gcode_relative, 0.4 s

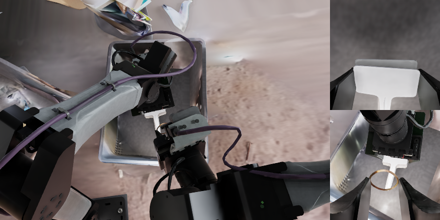R 137 4 249, 92 30 -26, 30 -95 -4, 31. L 267 21 70, 33 -7 -94, 8 -99 11, 63. Camera -5 24 720, 37 -5 -93, -13 -99 0

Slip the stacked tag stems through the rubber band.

T1 G91 G1 X44.7 Y21.0 Z-13.6 A0.1 B-0.1 C-1.6 S23.9
T2 G91 G1 X19.4 Y26.0 Z29.1 A-6.1 B6.1 C6.8 S22.3
